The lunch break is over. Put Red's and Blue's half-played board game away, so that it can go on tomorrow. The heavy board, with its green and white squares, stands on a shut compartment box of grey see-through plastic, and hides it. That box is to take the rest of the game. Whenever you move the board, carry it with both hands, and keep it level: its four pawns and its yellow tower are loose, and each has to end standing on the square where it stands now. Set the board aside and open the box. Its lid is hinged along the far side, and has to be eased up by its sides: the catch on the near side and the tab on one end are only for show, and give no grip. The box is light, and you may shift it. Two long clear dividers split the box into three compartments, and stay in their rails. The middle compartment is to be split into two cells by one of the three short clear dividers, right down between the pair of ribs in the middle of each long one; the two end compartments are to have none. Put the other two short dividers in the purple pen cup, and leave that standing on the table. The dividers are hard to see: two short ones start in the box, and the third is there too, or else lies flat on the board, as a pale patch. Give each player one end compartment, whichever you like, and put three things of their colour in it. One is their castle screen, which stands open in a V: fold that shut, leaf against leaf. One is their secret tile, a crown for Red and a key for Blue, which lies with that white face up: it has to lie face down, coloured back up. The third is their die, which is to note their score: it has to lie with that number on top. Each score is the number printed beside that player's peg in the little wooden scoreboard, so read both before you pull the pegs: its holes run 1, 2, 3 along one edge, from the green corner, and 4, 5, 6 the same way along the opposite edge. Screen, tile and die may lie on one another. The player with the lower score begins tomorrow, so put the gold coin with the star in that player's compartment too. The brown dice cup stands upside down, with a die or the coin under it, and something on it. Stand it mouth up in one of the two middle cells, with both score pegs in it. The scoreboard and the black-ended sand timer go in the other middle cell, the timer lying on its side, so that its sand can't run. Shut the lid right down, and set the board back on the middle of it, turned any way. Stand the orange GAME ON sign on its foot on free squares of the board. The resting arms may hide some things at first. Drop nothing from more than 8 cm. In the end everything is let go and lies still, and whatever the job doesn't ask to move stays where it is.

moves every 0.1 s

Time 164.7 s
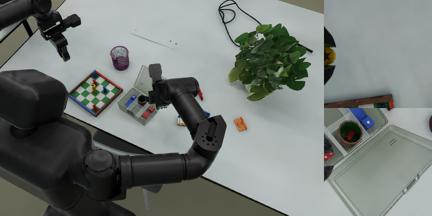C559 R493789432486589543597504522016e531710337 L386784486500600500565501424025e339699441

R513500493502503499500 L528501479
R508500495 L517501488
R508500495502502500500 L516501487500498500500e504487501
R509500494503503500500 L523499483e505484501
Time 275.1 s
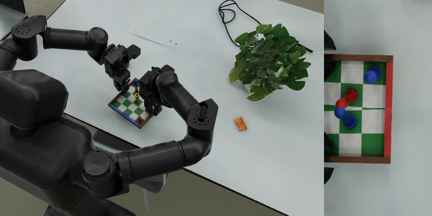C559 R491788418500600499579499439024e528704346 L455789445500600499579500438017e377707439

R516478502502503498500 L498479503
R530485500504505496500 L495486505501501499500
R537489498504506495500 L491491504
R536490498503506495500 L492491504501502499500
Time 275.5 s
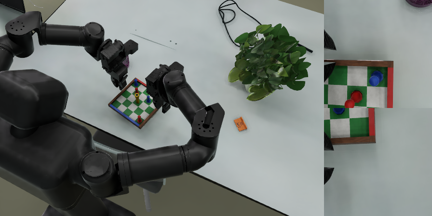C559 R502782418505600503575498434024e531701341 L452784446500600500578500438017e374704440

R536491498503506495500 L492491504
R537492498504507495500 L492491505501502499500
R537494498504507496500 L491493505
R537496498503506496500e503491487 L491495505501501498500
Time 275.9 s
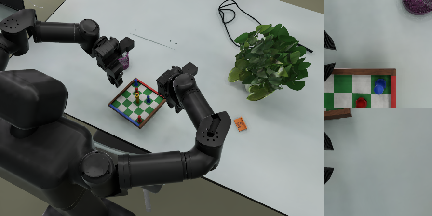C559 R517780417512599507568497427024e533700334 L448781448502600501577500436017e370702441

R538497498503506495500e503491489 L491496505501502498500
R538497497503506495500 L491497505e490492502
R538499497503507496500 L491497505501502499500e491492501
R538499497503506495500 L488498506
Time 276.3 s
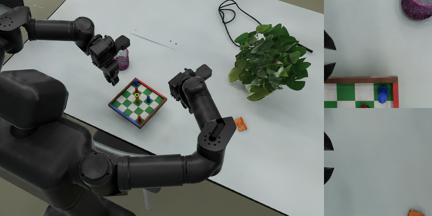C559 R532780416519598510562496421024e533698330 L445781450503600502575499434017e365700442

R538499497503506495500 L488499506501501499500
R537499497504506496500 L489499505
R538499497504507496500 L490499505501502499500
R538499496503507495500 L490498505
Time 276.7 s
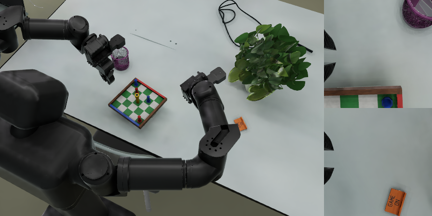C559 R547779415527595513554496416024e534698326 L440781452504600503574499433017e360700442

R538499497503506495500 L490498505501502499500
R537500496503506496500 L490498506
R538503495503507496500 L490499505501502499500
R537506495503507495500 L491500506
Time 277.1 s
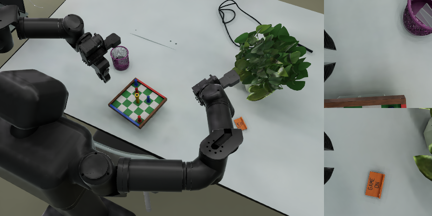C559 R562780414534593515547497412024e534699325 L435781454505600504572499431017e356700443

R535507496502507496500 L491500504500502499500
R532512496502506496500 L491502504
R532517497503506495500 L491505504501501499500
R528519495502506496500 L492506503501501499500
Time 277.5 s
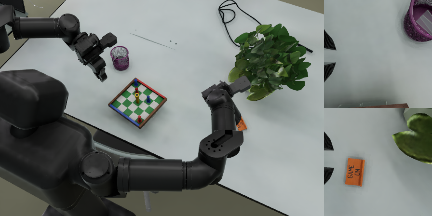C559 R575785413541590516539498408024e534701326 L431782456507600505571499430017e353701442

R517512496501504498500 L495503501
R514509499501503498500 L497502501500501499500
R514510500502503498500 L497503501
R514511498501503498500 L496504501
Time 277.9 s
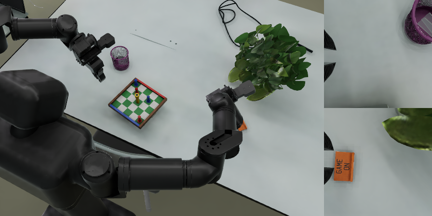C559 R581790412544588516534499406024e534703327 L430784457508600506570499429017e350701442

R512509497501503498500 L497503501
R509506499 L498502501500501499500
R507505498500501499500 L499501500
R506504499500501499500 L499501500
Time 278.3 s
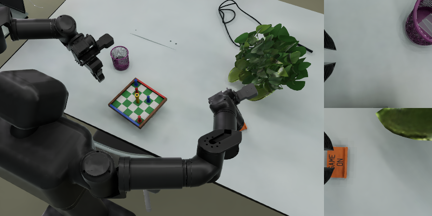C559 R584792412546587515532500405024e533704328 L429785458509599506570498428017e349702442

R506504499501501499500 L499501500
R506504500 L498501501
R506504499500502499500 L499501501
R505503499 L499501500
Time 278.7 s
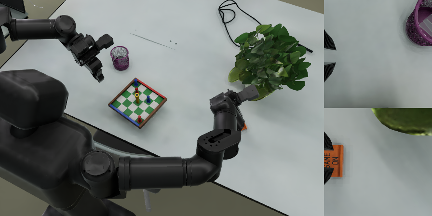C559 R587794412547587515531500405024e533705329 L428785458509599506570498428017e349702442

R502502499
hold
hold
hold
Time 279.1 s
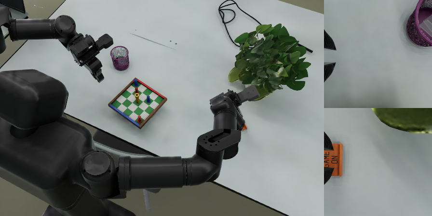C559 R587794412548587515530500405024e533705329 L428785458509599506570498428017e349702442

R500500500500500499540
R500500500500500500540
R500500500500500500540
R501499500500500500526
